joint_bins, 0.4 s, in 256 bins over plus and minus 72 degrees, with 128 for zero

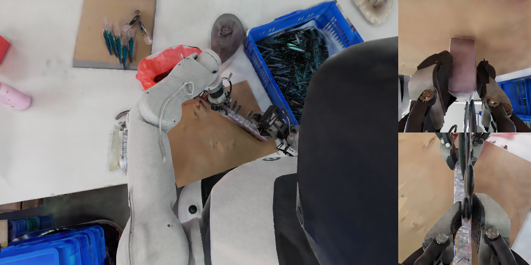R joints -109 -43 68 -129 -65 -1 21, 311 -93 130, 64 61 -46, 69 -72 0, 9. L joints 3 -90 37 -45 -102 54 -36, 392 -5 45, -36 -31 -88, 69 -72 -3, 22. Camera 107 151 950, 22 -4 -98, -16 -99 0

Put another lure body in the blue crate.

113 144 151 113 145 129 133 0 128 128 128 128 128 128 128 23
